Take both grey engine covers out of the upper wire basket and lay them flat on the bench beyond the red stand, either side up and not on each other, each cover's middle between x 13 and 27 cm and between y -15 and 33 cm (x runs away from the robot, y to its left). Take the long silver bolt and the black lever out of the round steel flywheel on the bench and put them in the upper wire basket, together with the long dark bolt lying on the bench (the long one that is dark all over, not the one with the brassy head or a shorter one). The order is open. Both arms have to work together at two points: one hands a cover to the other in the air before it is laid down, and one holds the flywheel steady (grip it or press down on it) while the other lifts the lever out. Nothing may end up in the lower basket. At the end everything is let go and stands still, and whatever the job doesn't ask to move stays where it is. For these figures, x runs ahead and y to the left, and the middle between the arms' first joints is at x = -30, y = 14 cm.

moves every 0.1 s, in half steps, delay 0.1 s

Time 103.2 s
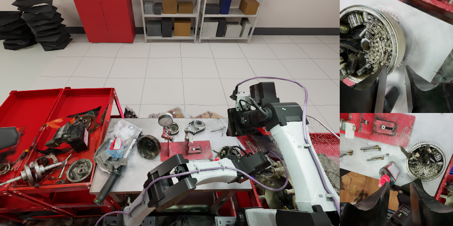C549 R556636346476583551596513525028 L574684330545575548541530414025

L519482503499500487500
L510488503499500492500
L507490501500500494500
L505490502
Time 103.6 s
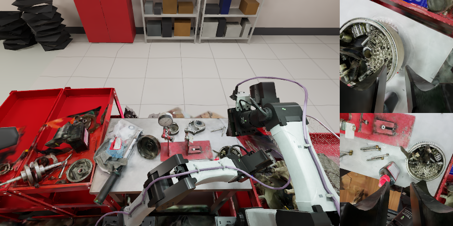C549 R556636346476583551596513525028 L576682330549573548542528414025

L505490502
L505490502
L504490500
L505490502
L504490500
L505490502
L505490502
L505490502
L505490502
R505514507496500500500 L507500506
R512526513494500500500 L508510510
R522552522486498501500 L510520513
R528574532480496504500 L510534513
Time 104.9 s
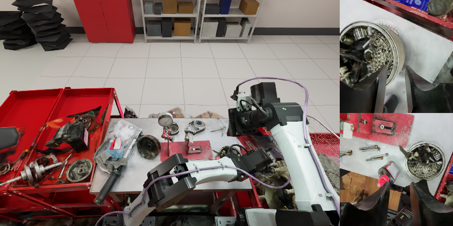C549 R558638346476583550596514523028 L577682331550572548543527414025

R523572536482494503500 L506536510
R523572536484494504500 L506532509
R522570539486492503500 L505526507
R526572539486492503500 L503524507
